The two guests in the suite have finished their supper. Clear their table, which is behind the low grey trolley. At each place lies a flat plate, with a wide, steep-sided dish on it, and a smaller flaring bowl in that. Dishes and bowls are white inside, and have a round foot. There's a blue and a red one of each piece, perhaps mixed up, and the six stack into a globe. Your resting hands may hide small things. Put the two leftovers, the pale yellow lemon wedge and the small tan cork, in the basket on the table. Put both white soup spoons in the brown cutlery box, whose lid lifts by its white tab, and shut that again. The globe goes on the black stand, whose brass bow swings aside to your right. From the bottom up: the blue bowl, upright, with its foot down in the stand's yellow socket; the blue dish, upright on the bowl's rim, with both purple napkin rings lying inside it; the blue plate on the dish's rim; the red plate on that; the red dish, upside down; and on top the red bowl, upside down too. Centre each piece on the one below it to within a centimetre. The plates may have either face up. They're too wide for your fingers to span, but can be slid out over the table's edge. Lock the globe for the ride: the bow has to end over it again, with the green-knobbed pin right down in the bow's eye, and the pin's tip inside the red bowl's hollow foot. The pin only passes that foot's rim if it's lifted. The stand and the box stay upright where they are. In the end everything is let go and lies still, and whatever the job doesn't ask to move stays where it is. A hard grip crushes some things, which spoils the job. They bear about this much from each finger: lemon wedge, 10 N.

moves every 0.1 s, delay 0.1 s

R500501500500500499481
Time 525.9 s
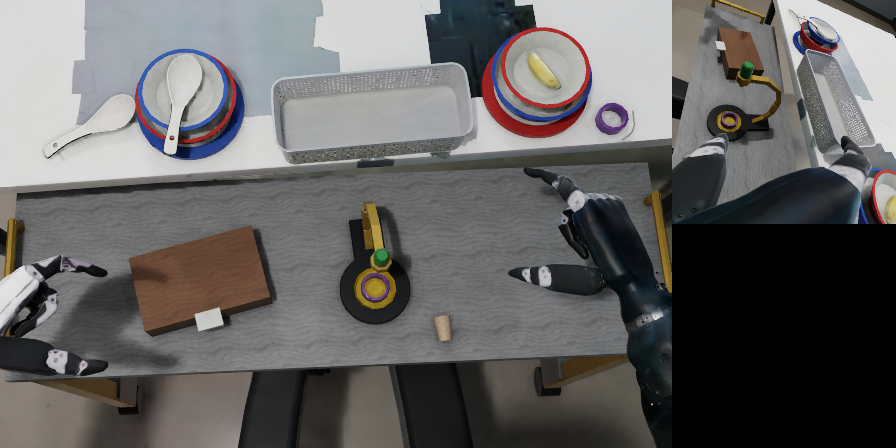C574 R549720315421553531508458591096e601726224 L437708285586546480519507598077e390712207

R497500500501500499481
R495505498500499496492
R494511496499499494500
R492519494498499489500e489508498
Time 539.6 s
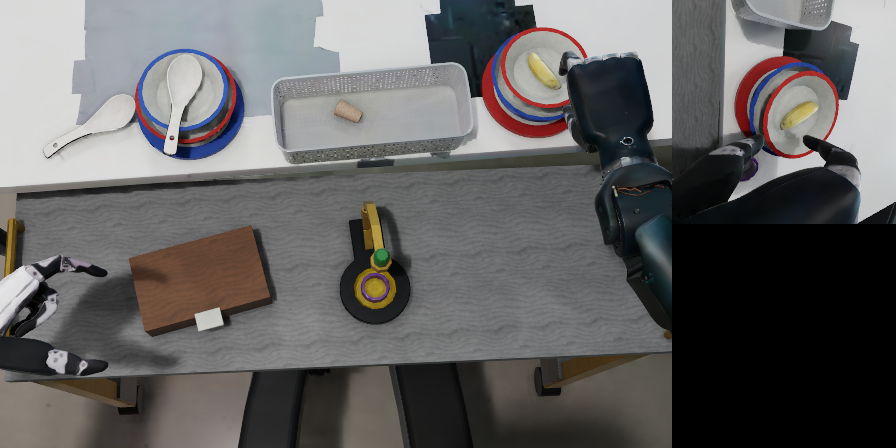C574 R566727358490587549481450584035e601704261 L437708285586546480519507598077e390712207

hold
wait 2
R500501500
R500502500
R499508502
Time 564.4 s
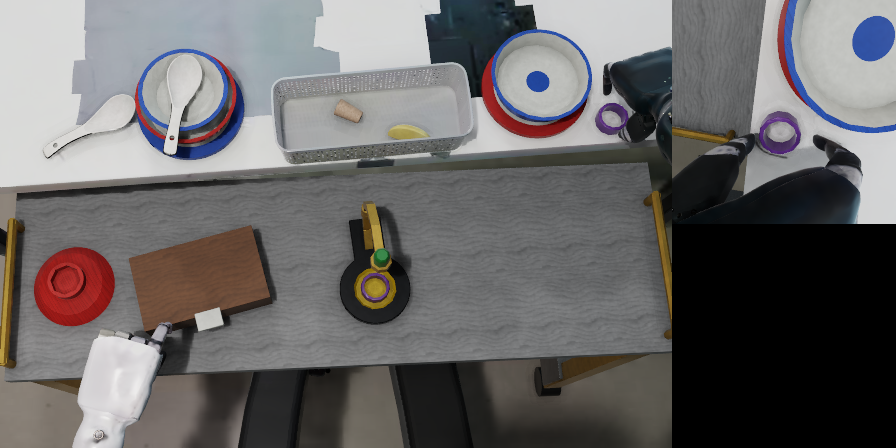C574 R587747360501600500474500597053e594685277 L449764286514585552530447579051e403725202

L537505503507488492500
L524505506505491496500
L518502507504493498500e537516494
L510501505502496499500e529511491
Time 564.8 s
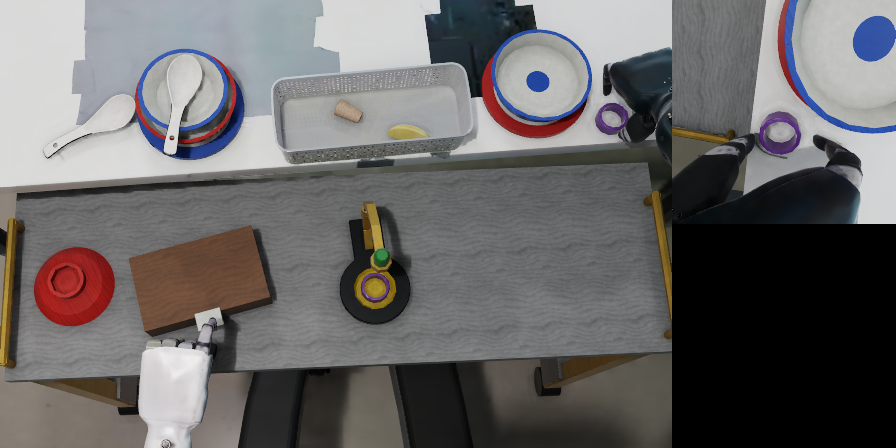C574 R587747360501600501474500597053e594685277 L461764289512578562515437576051e423737197

L505502502
L502505499
L499503499e505501496
L500502499
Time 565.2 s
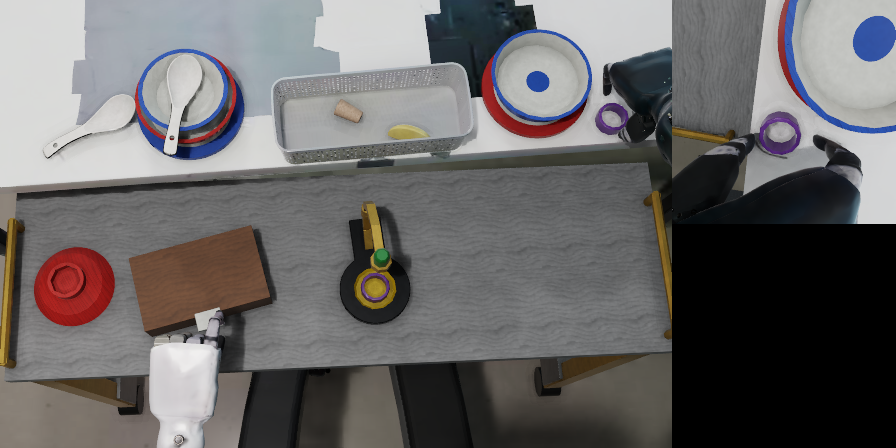C574 R587747360501600501474500597053e594685277 L461764290512577562514437576051e428738196

L500502499
L500502499
hold
R500501500
R500502500
R500506500
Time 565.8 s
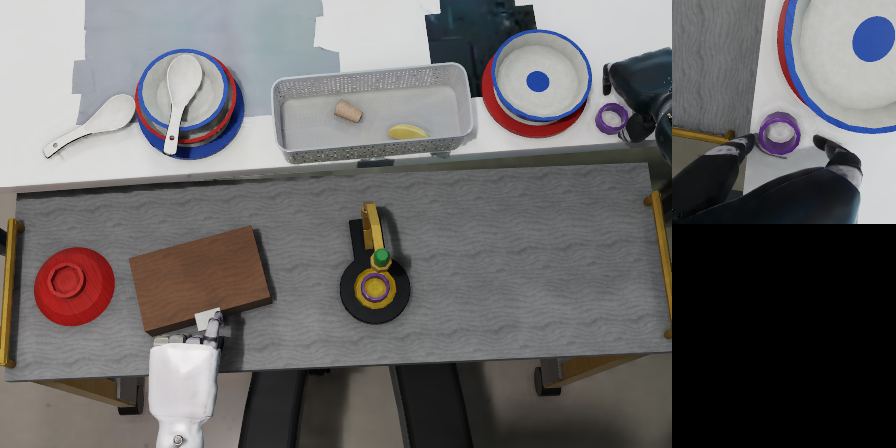C574 R587748360501600501474499597053e593686277 L461765289512578562514437577051e428738195

R500508499
R499508499499500500496
R498506499
R498503500500500500491
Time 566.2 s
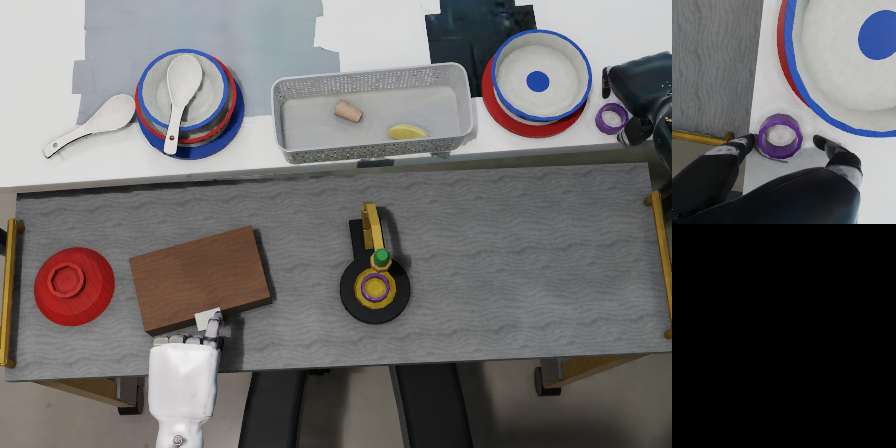C574 R588750360501600501475500597053e592687277 L461765289512578562514437577051e428738195

R498503499500500500492
R498503499500500500478
R500503499499500500481
R500503499499500500469
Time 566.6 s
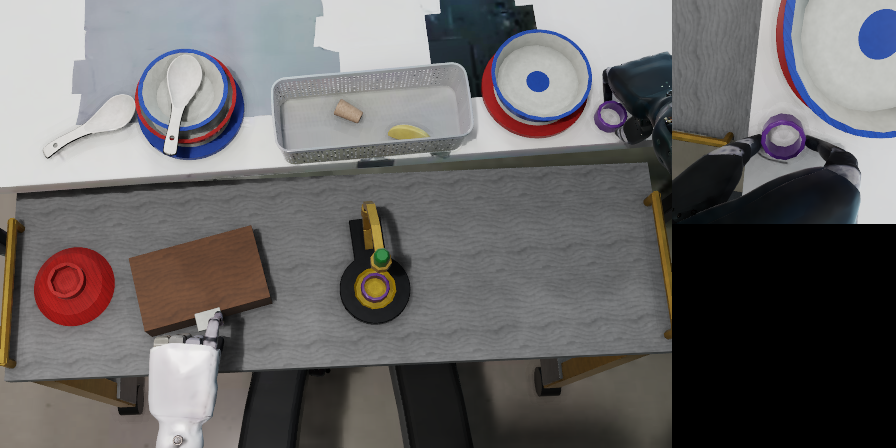C574 R588750360501600501475499597036e592687278 L461765289512578562514437577051e428738195

R499502499499500500469
R499502499500500500469
hold
R500502498
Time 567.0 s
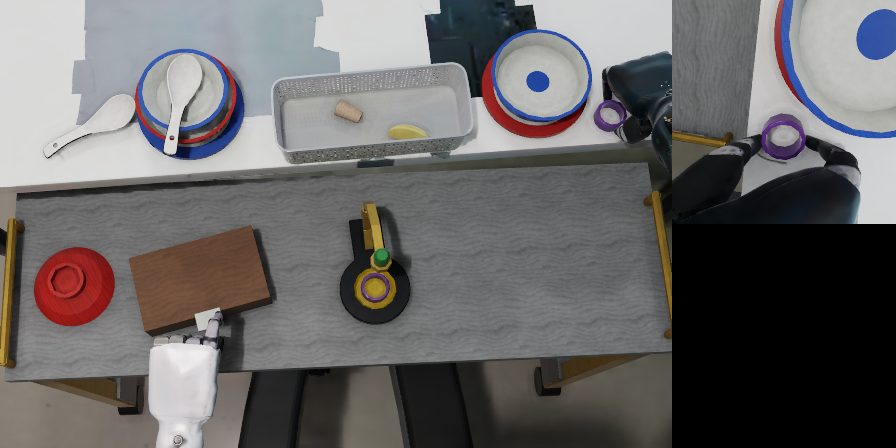C574 R588750360501600501475499597036e591687278 L461765289512578562514437577051e428738195

R501502498
hold
hold
hold
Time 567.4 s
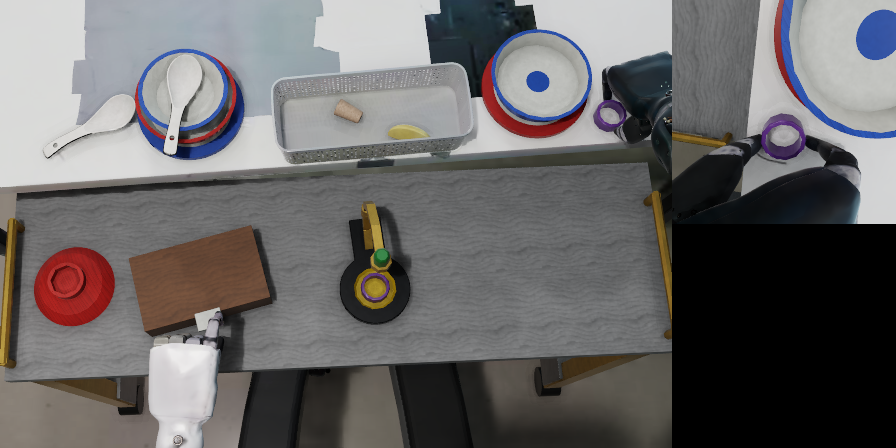C574 R588750360501600501475499597036e592687277 L461765289512578562514437577051e428738195

hold
R500500499
R500498499
R501492499
R501485500
R501471503503499499490
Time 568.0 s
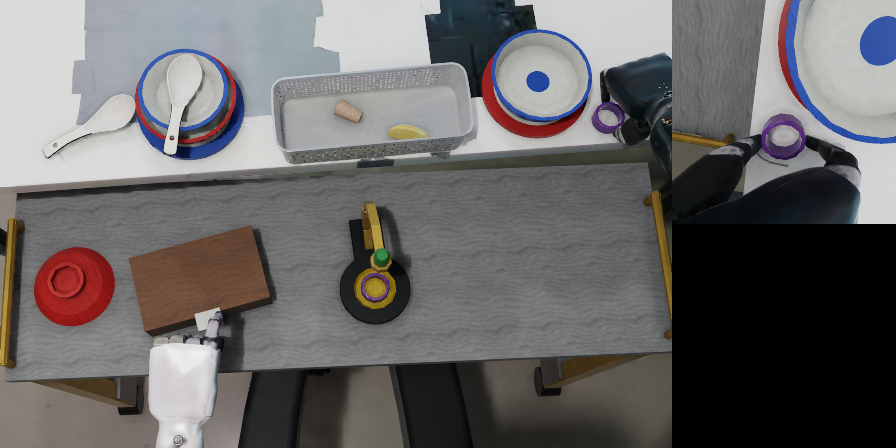C574 R586750359501600499474501596036e594686277 L461765289512578562514437577051e428738195

R500461505506497498490
R497453510511497496490
R490450516516497495490
R476457523516502499490
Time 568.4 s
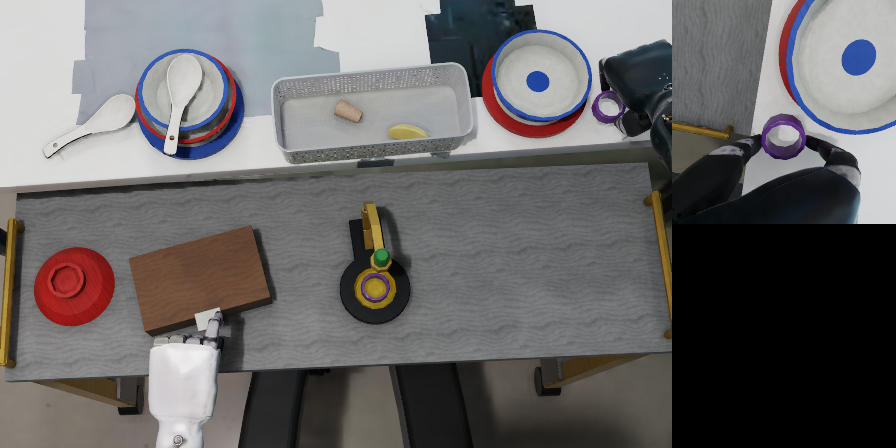C574 R583737361506599510470492595036e598683275 L461765289512578562514437577051e428738195

R467467528514507503490
R463485528506512506490
R459497526500514508490
R469510519496513507490
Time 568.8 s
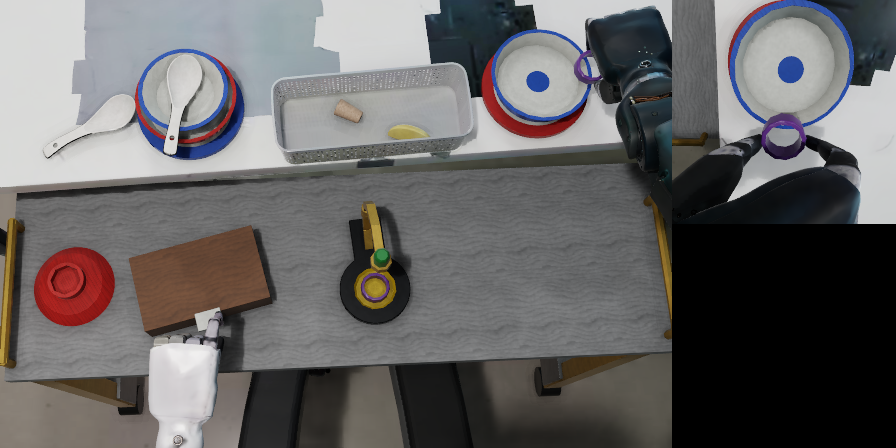C574 R573733370503598518489482598036e590683279 L461765289512578562514437577051e428738195

R477516513495509505490
R487519507497505503490
R491518504
R494511503
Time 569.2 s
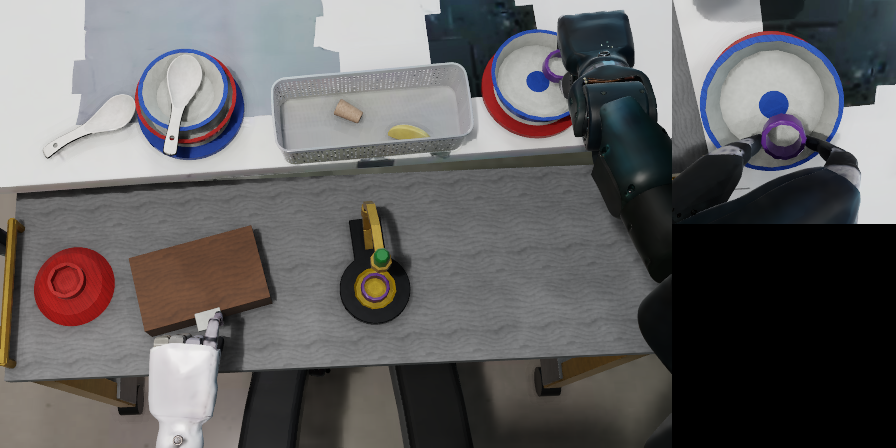C574 R568740372501599514495486599036e579686283 L461765289512578562514437577051e428738195

R496506502
R498501502
R499497503
R499494503
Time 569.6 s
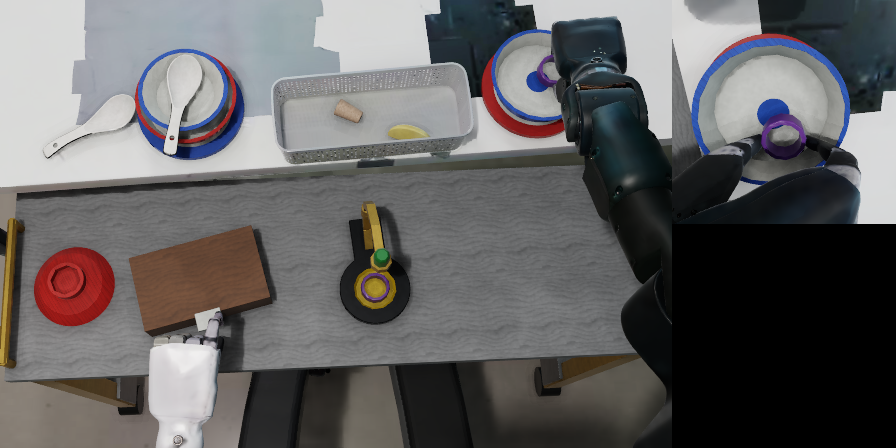C574 R569743372501599513496487599036e577687283 L461765289512578562514437577051e428738195

R499493503
R500493503501500501514
R500492503501500501514
R499494502501500500517e500503499
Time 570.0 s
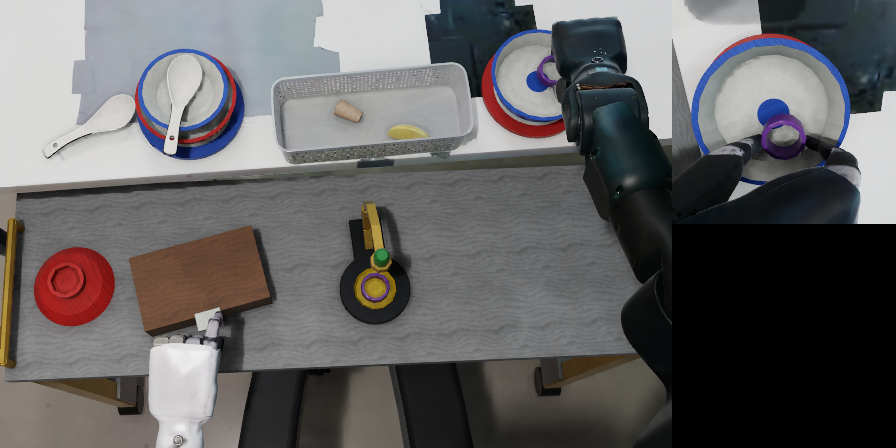C574 R568743372501599513496487599038e577687283 L461765289512578562514437577051e428738195

R499496502501500500509e499504499
R498499500500500501506
R499501499
R500499500
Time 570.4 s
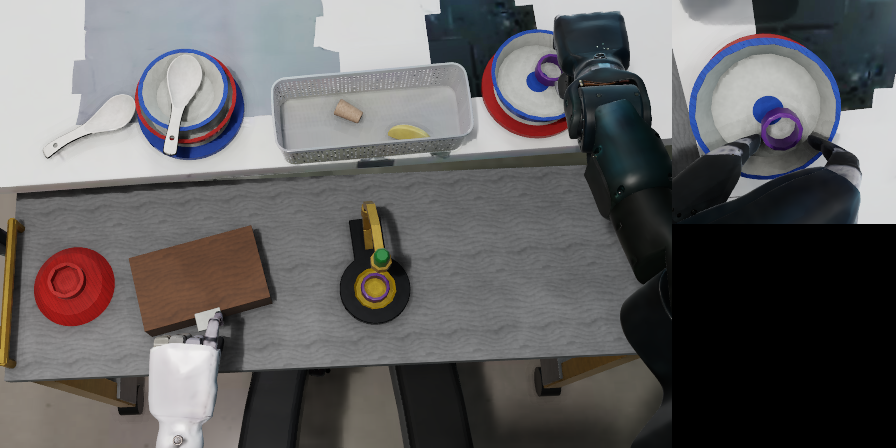C574 R568741373501599515496485599043e577688283 L461765289512578562514437577051e428738195

hold
hold
hold
hold
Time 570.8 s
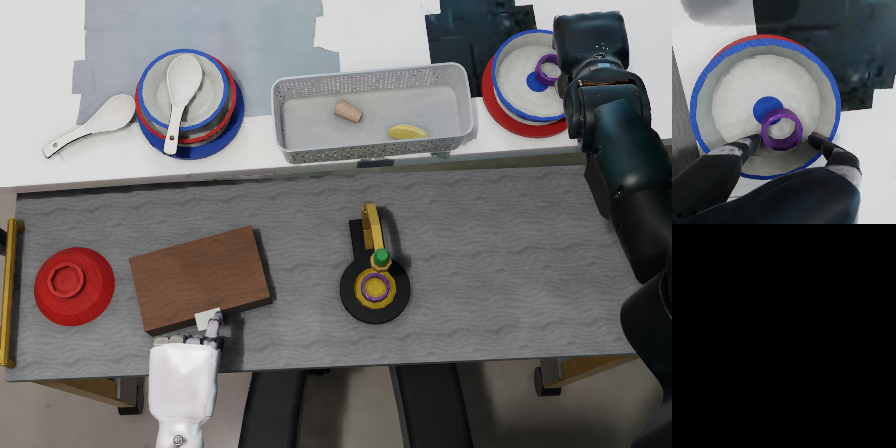C574 R568741373501599515496485599043e577688283 L461765289512578562514437577051e428738195

hold
R500499500 L500501501
R500497500 L500502502
R501491500 L499505507e513504500
R501485501 L497508512e517506502
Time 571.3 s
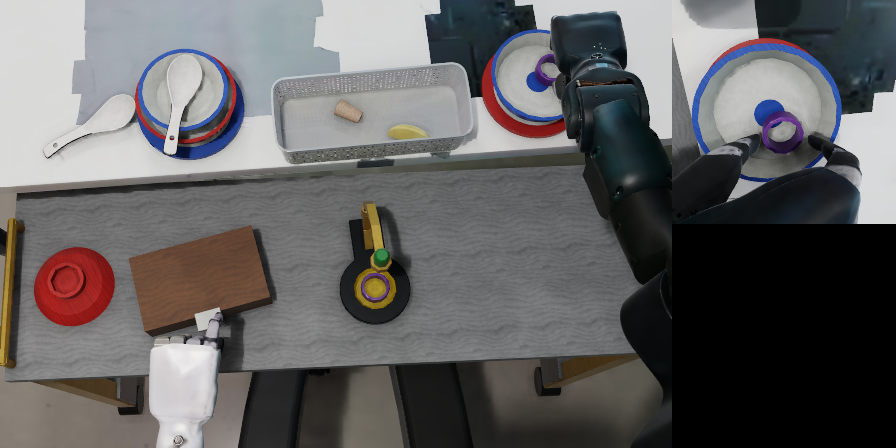C574 R566740372500599514494486599043e579687283 L461767291512578561515438577051e430739196

R503478499501499500500 L495511515
R504474497502498501500 L494513517
R506475485506493502500 L496506519
R509480474508489502500 L496503518e511504513
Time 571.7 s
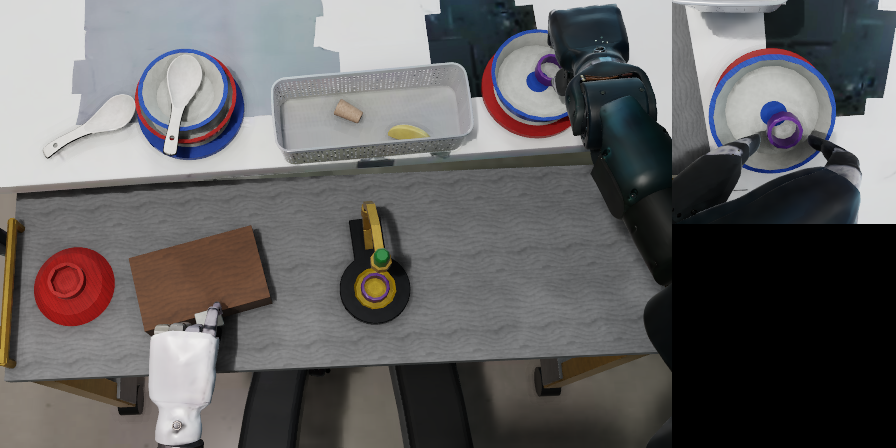C574 R564731371497598518489482598044e586687279 L459772295511579560515439578051e434740198

R515486458509489502506e559520456 L498500513e512503507
R519488449511491503506e557524447 L498500508
R516492438512493504508 L500498505
R517495432512495503507 L500496503
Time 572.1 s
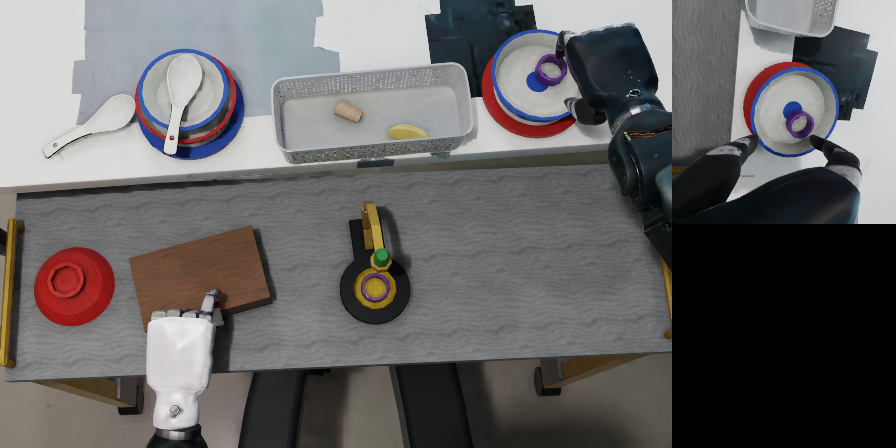C574 R566722351486593535474463589049e607694261 L458772298511579561514438578051e436741201

R517494430512498502508 L500491503499500502495
R516495430511500501506e521539427 L500486502498500503495
R511504433507502502505 L500479502496500505490e499499491
R506513436504502503500 L498475502493500508492e498499491
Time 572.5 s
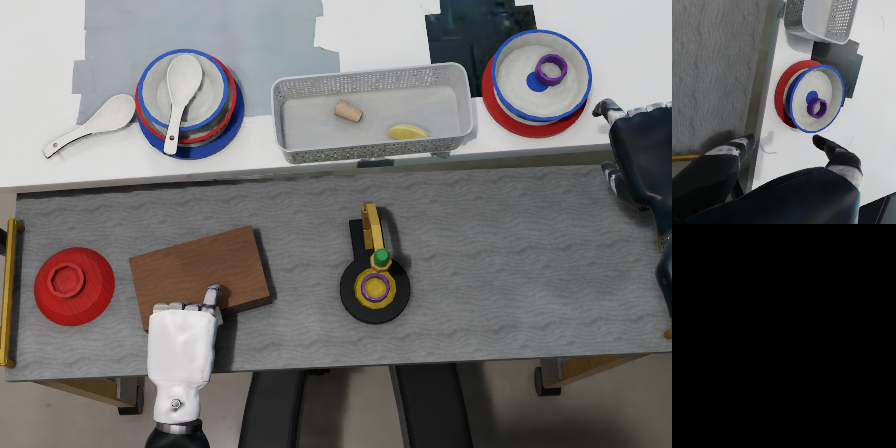C574 R572714331486585551474447581052e617702241 L459768299508582557517443580043e435741200

R503512447502503502500 L496470506492499508489
R505509456501504502500e492526452 L497468509492499509492
R502509467500503502500 L496469514492499510491
R501508475500502501500 L496468518493499509495
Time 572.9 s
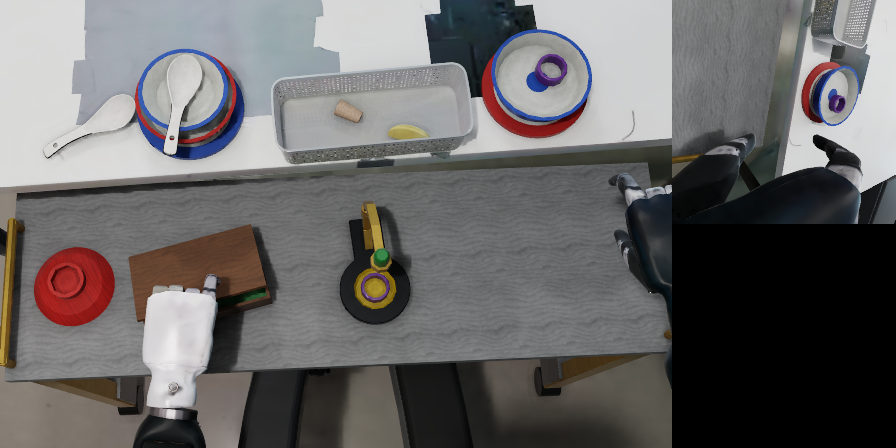C574 R574716313486582556478442579053e617712223 L457758302495591541523461589029e433740202

R501506485 L497473518495499507500e502501522
R502503492e486516488 L498478517497500506500e505501520
R501501497e482519492 L499486512498500503500
R497503498 L500490508
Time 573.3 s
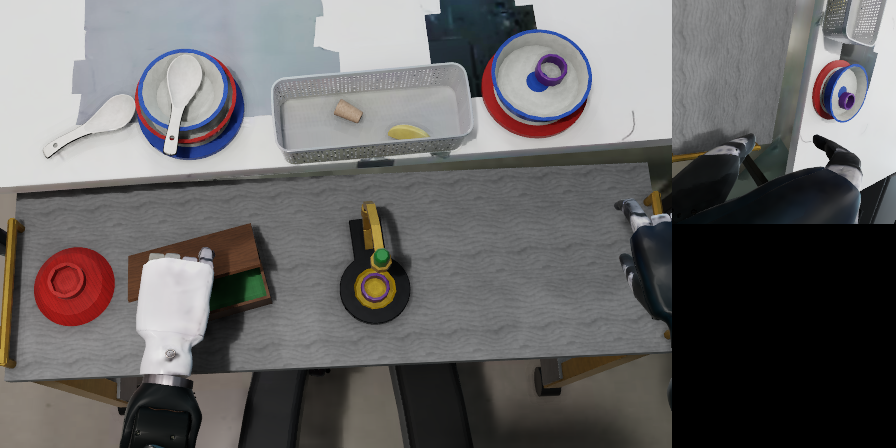C574 R575716310487582556479443579053e615716218 L456752307488593535525468591028e432740208

R497503499 L500494504
Re495505499 L500496502
Re496504499 L500497502
L500497502
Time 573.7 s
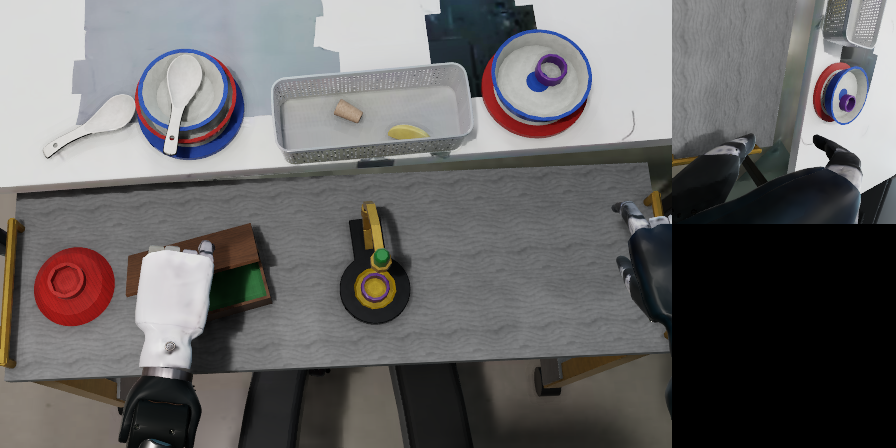C574 R574717310486582556479443579053e612718217 L456752307488593535525468591028e432740209

L500497502
L501498501
hold
hold
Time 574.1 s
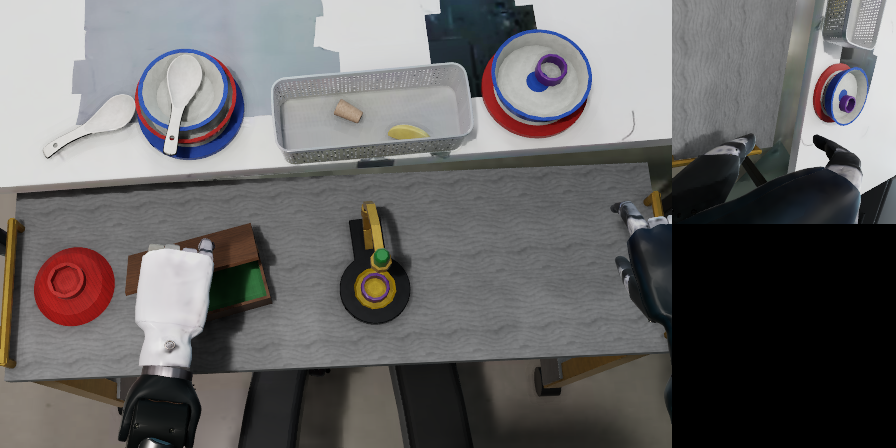C574 R574717310486582556479443579053e612718217 L456751307488593536525468591028e432740209

hold
hold
L500499501499499501500
L499498502
L498495507498499503500
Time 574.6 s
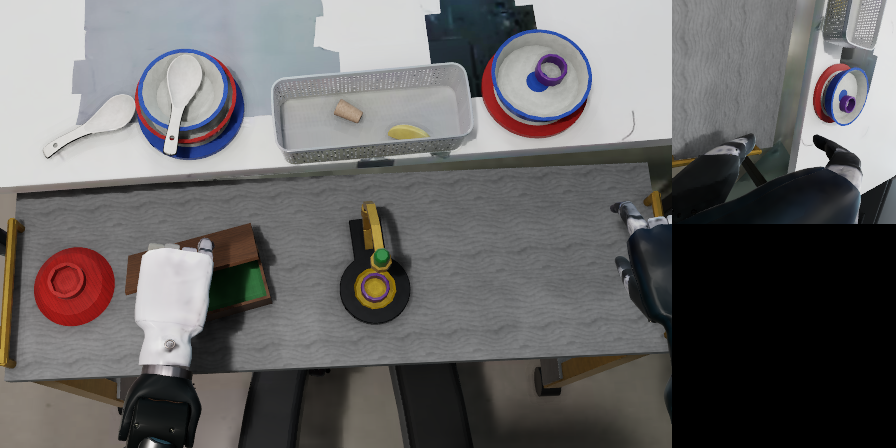C574 R574717310486582556479443579053e612718217 L456751308488593535525469592028e432740211

L497494511496499504500
L496490518494499507500
L495488523492498508500
L494487528492497509500
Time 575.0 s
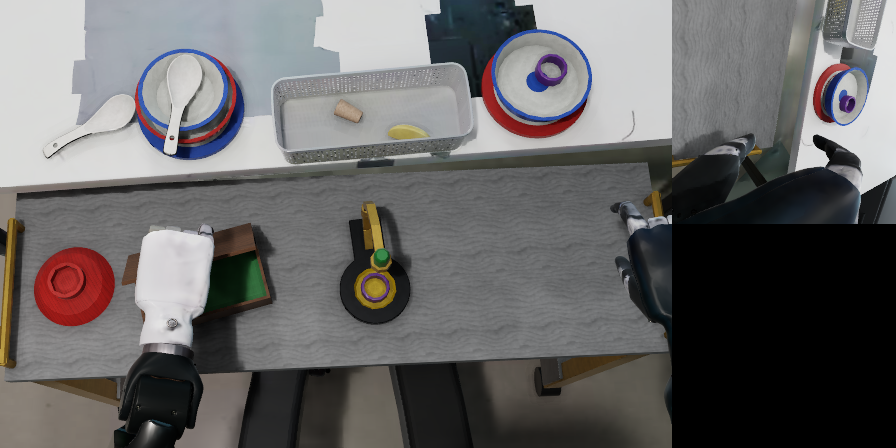C574 R574717310486582556479443579053e612718217 L455749313480595526525480595028e432739219

L494489529493497510500
L493493529492497510500
L493496528492497509500
L494498524493497508500
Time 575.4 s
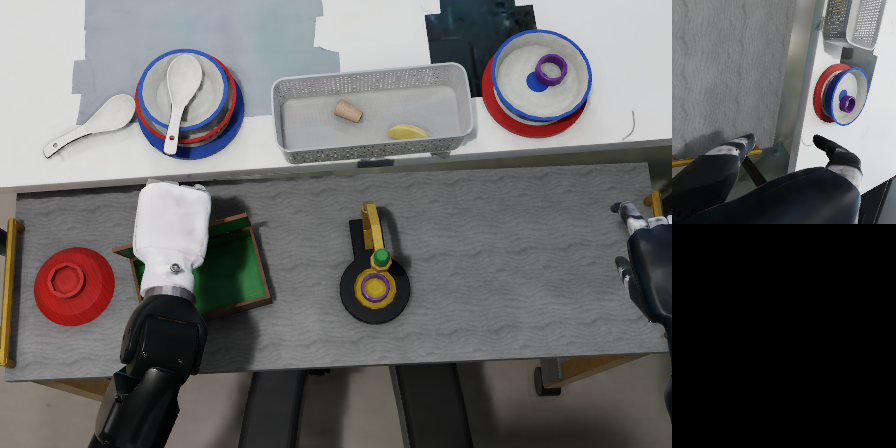C574 R574717310486582556479443579053e612718217 L451746324467593514523494597028e432735234

L495500519495497506500
L498501512496499504500
L500501506497499502500
L500501502
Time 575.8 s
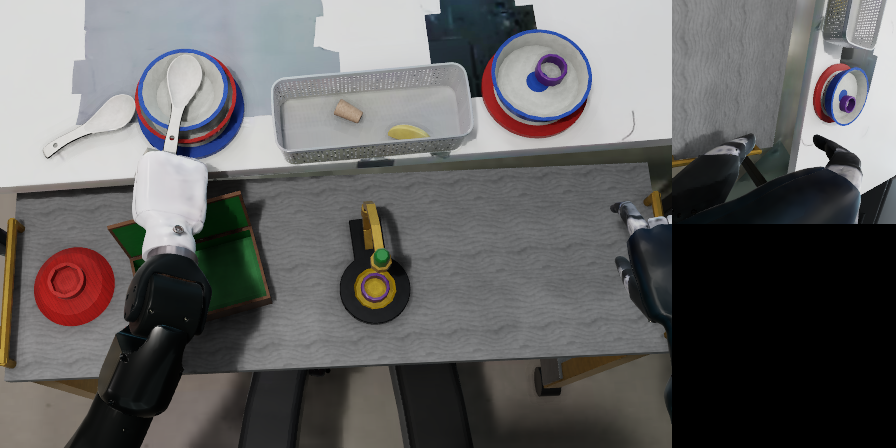C574 R574717310486582556479443579053e612718217 L450745329462592508521500598028e433732241

L500502499
L499502498499500501510
L499502498499500501510
L500502498500500501509
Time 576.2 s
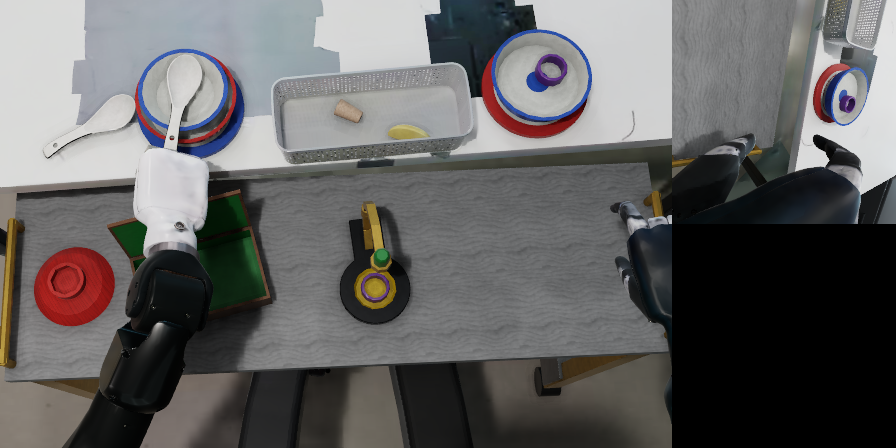C574 R574717310486582556479443579053e612718217 L450746329461592508521501598030e433732242

L500501498500500500507
L500501499500500500505
hold
hold
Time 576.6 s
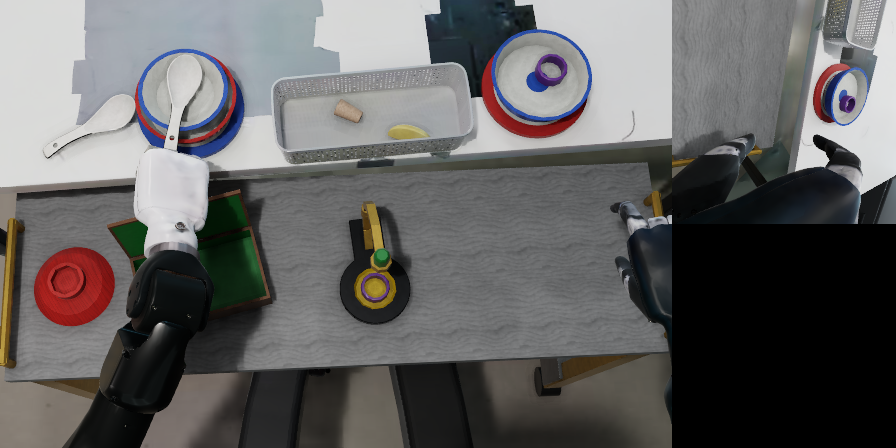C574 R574717310486582556479443579053e612718217 L450746329461592508521501598034e433732242

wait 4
L500498500
L500497500
L500491500
L500485500
L499476500501500499500
L498469501
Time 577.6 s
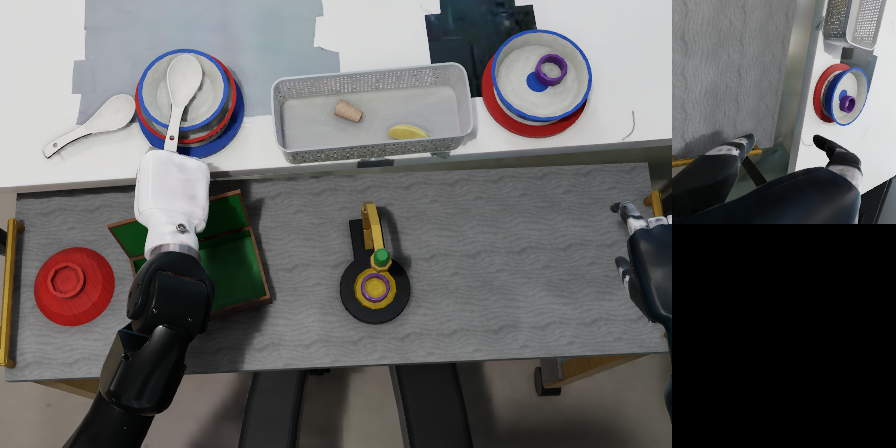C574 R574717310486582556479443579053e612718217 L451742328461592507521502598035e433731242

L488470500506496495500
L480474498510492491500
L469483504510486488500
L463490512509483487500
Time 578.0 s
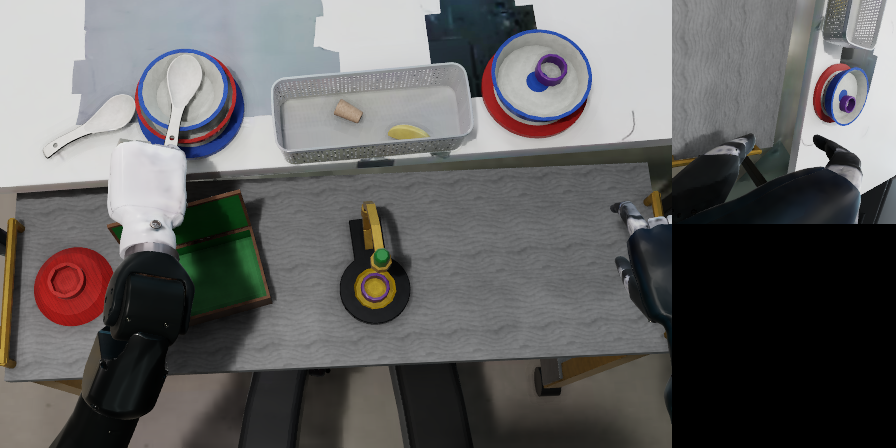C574 R574717310486582556479443579053e612718217 L444732328469594513511490599035e432730244

L464497525506481486505
L467504533503480485505
L477506535501482486500
L483505533501485488500
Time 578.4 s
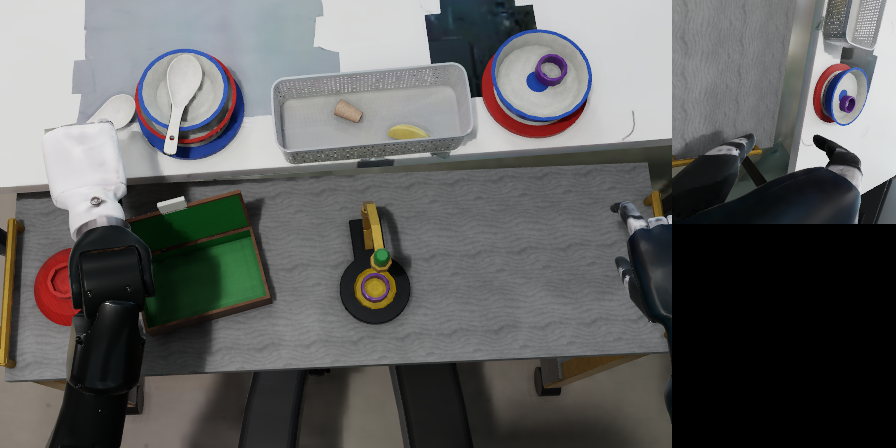C574 R574717310486582556479443579053e612718217 L429733338483598512481485597037e435729247

L491504526500489491500e526490524
L495503520499492493500e526491520
L501502513499496495500
L501500508500498497500
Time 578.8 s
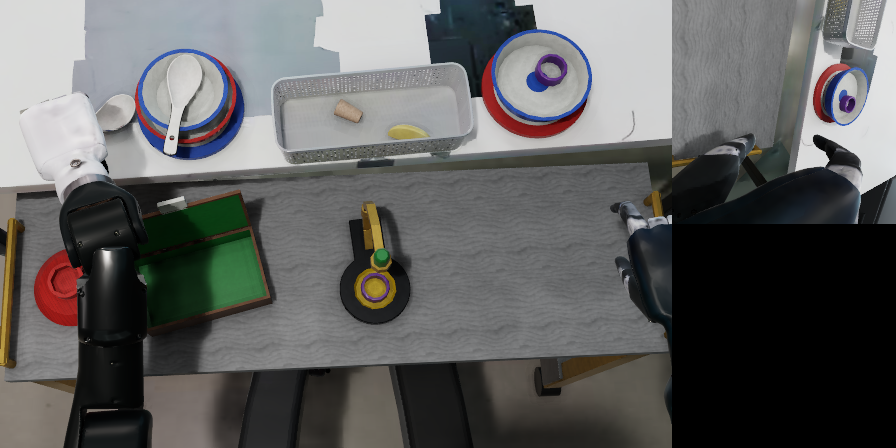C574 R574717310486582556479443579053e612718217 L426736346493599509468489594037e442726255

L499498504
L500498502e507499502
L501498502e507500502
L501498502
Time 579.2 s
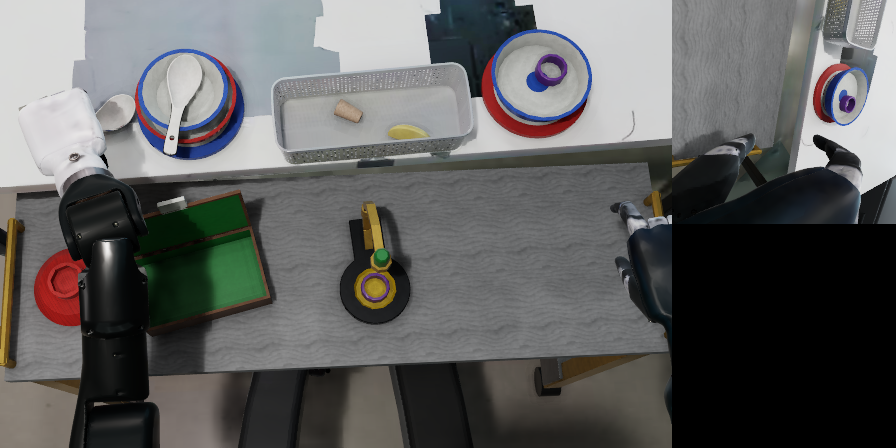C574 R574717310486582556479443579053e612718217 L426736346494599509467489594037e443725256

L500498501
hold
hold
hold
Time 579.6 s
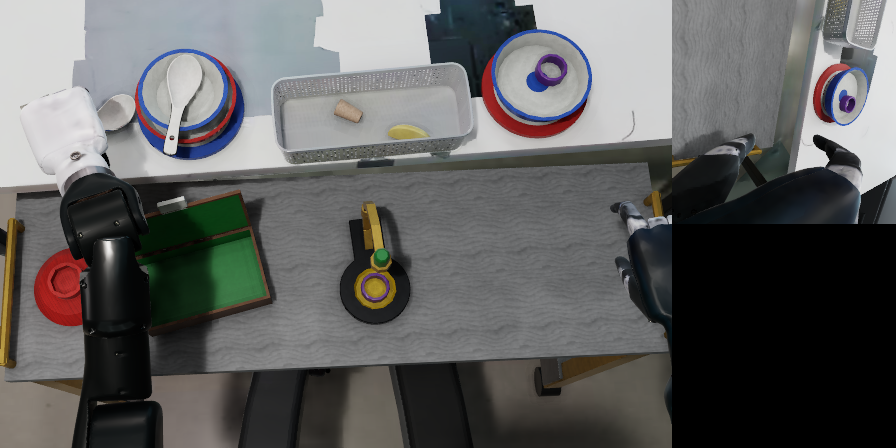C574 R574717310486582556479443579053e612718217 L426736346494599510467489594037e444725256

hold
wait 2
L500500501
L500500503
L498501508499497498500
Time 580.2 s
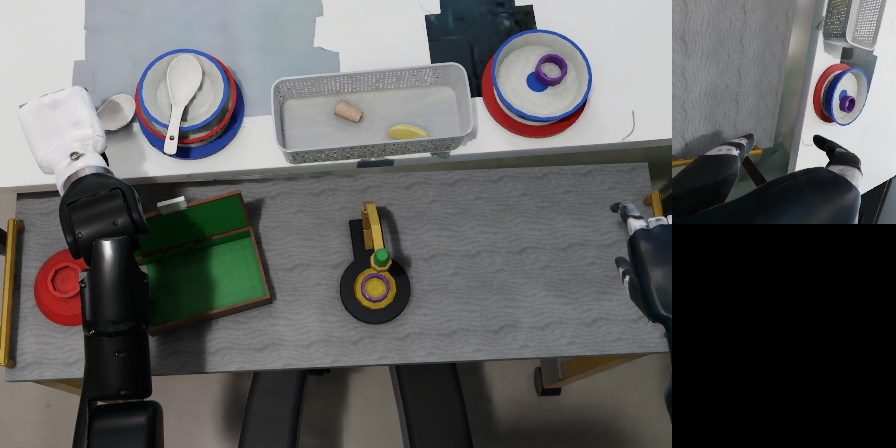C574 R574717310486582556479443579053e612718217 L426735347494599510467488594037e445724258

L497502513497495496500e512488516
L496505520494492495500e516478526
L497509525492491493500
L500515520491492494500
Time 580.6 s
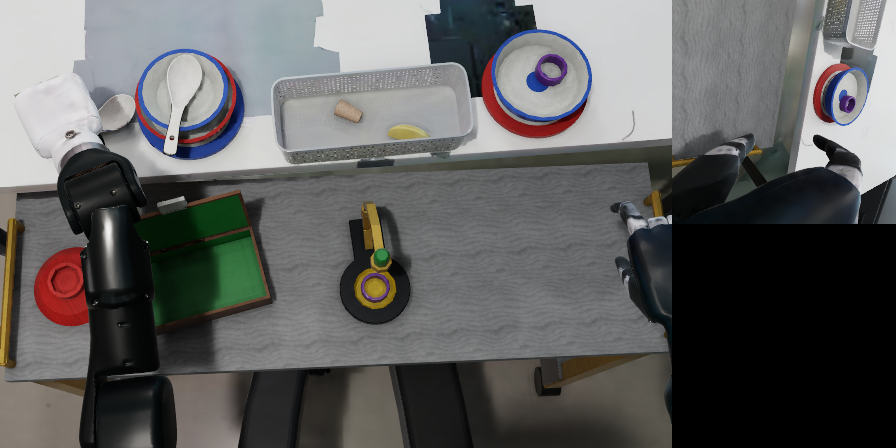C574 R574717310486582556479443579053e612718217 L424739354499600502458498591037e447718264

L499519513492493495500
L499520505495496497500
L499518501
L498512499e508499501
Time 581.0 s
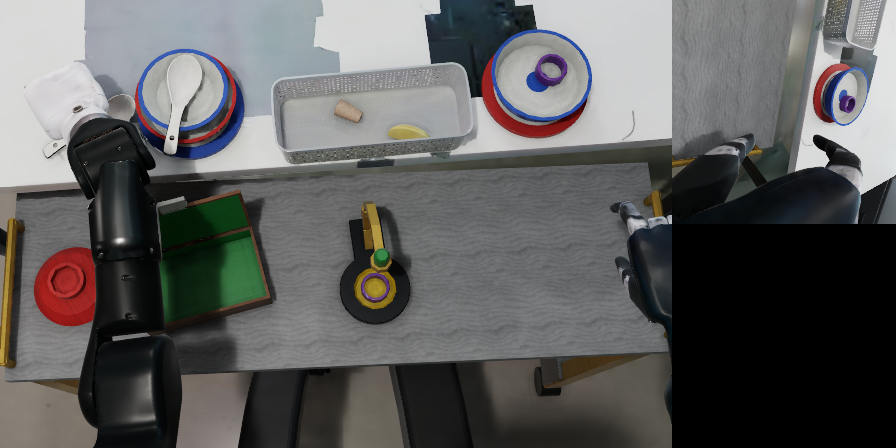C574 R574717310486582556479443579053e612718217 L424746357502600495454506588037e449711271

L499507499e509499501
L501503500
L503502500
hold
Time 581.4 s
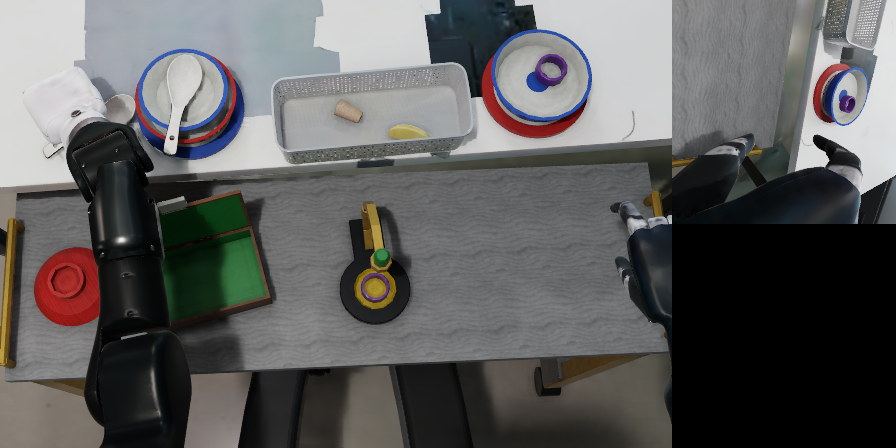C574 R574717310486582556479443579053e612718217 L423747357504600495452506588037e451711271

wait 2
L500502499
L500503500
L500506500
L500508500
L500506499
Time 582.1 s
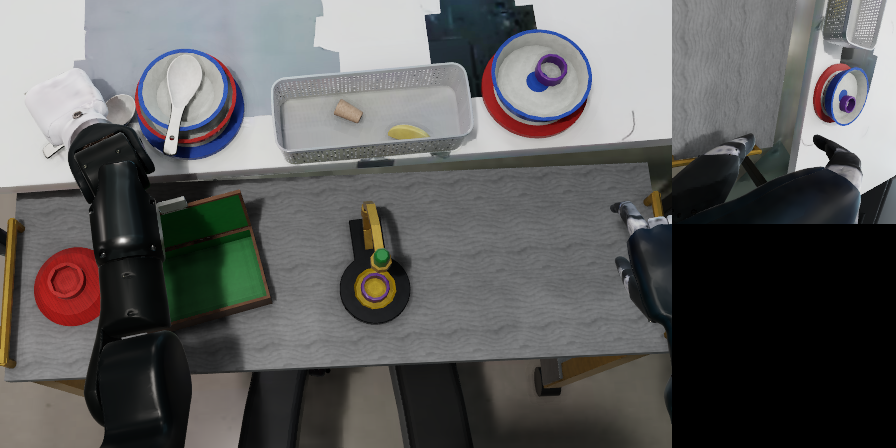C574 R574717310486582556479443579054e612718217 L423749357503600495453506588037e451711271

L500505499
L499506500e506498501
L500506500e507498502
L502505499
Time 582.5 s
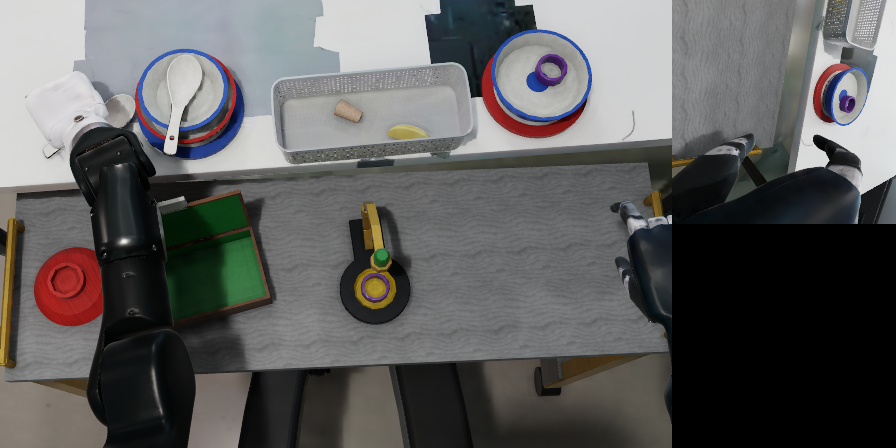C574 R574717310486582556479443579054e612718217 L423750357503600496452505587037e452710272

L502506499
L500500500500500500500
L500500500
hold
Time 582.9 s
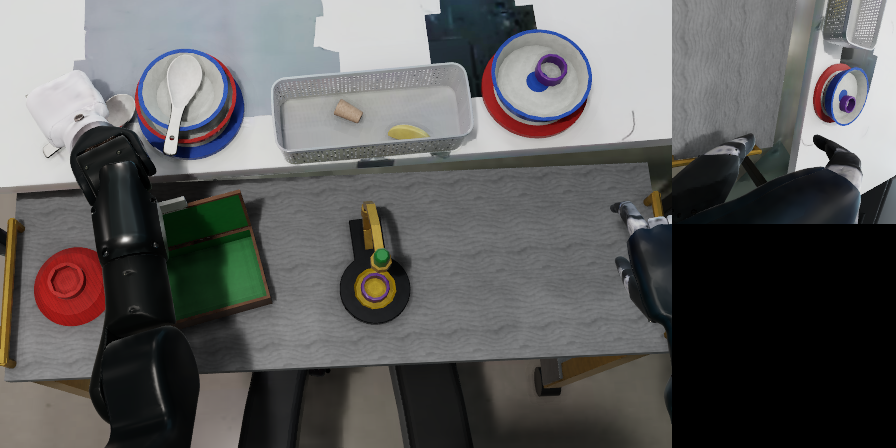C574 R574717310486582556479443579054e612718217 L423750357503600496452505587037e452710272

hold
L500502499500500500495
L500502499500500500495
L500501499500500500484
L501501499500500500486
L501502499500500500481
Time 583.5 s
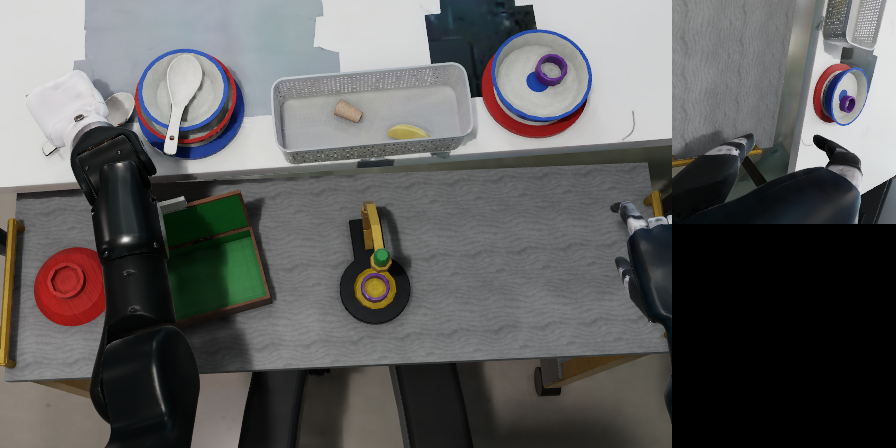C574 R574717310486582556479443579054e612718217 L423750357503600496452505588027e453710272

L500502499500500500485
L500501498500500500476
L500501498500500500476e507500500
L500502499500500500476e506499501
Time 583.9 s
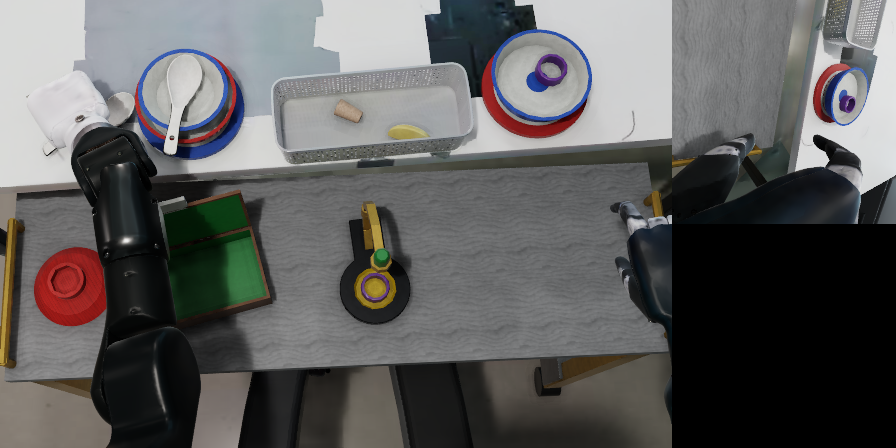C574 R574717310486582556479443579054e612718217 L422750357502600496452504588027e453710272

L502501500
hold
hold
hold
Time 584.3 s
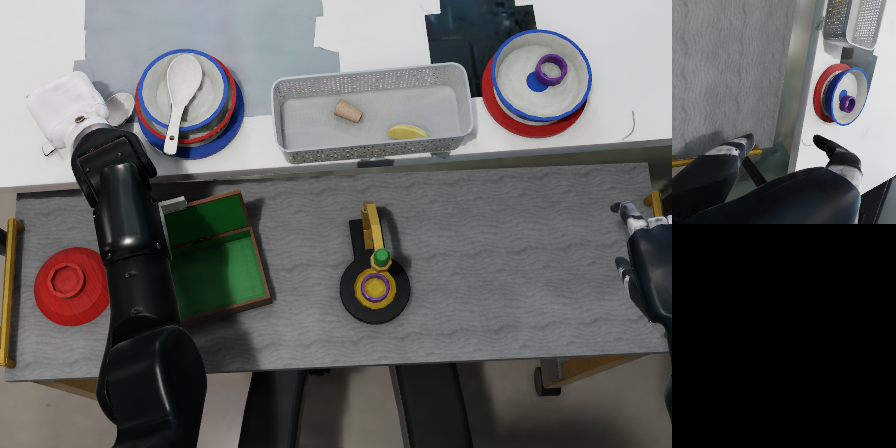C574 R574717310486582556479443579054e612718217 L423750357503600497452504588027e454710272

hold
L500499500
L500497500
L500491500
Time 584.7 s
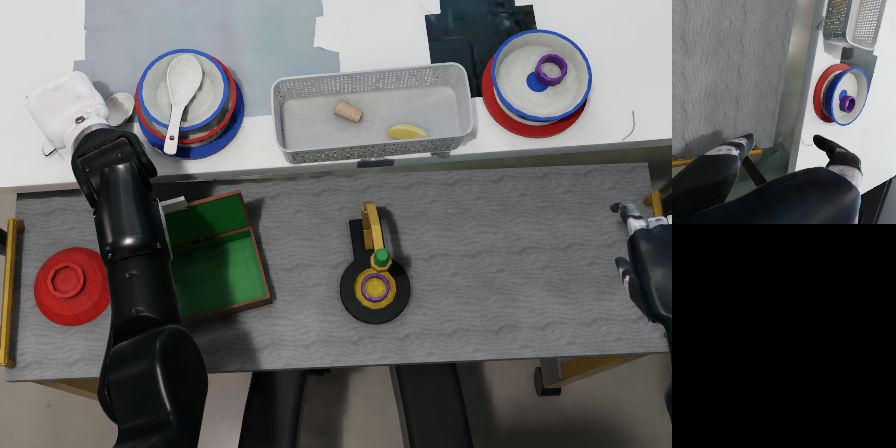C574 R574717310486582556479443579054e612718217 L423750357503600497452504588027e455710272

L500486500
L497478497502499501490
L495475493504498501490
L492476480508495502490
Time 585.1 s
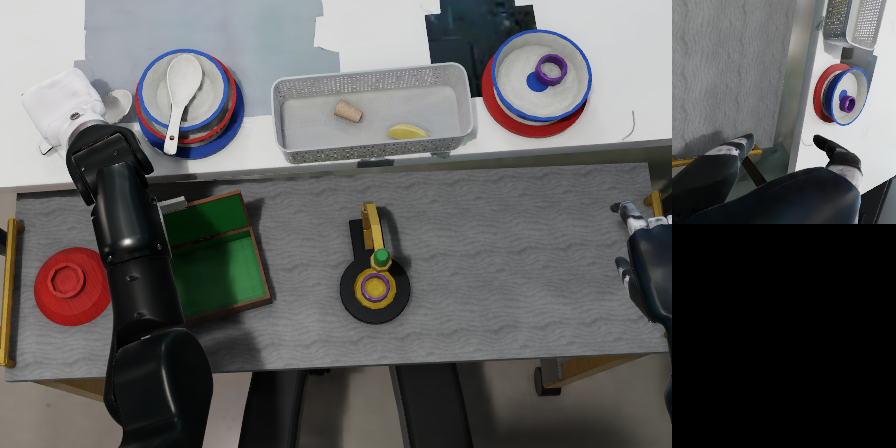C574 R574717310486582556479443579054e612718217 L423744356504600499451503587027e457713269

L490480468511493503490
L494484454511493503490
L498485445510494502490
L508489439508497500490
